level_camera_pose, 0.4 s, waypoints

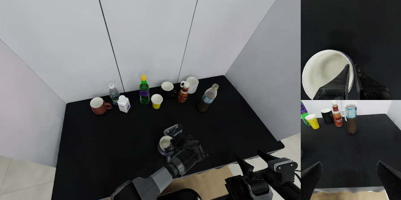R 412 574 112, -21 50 84, 98 5 21, 100. L 119 669 206, -17 88 45, 89 -6 44, 9. Camera 758, 0 82 57, 100 0 0
R603644278479550584598505521100 L530667302483588545589494544009

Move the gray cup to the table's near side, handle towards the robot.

L528670301478587544589500546000
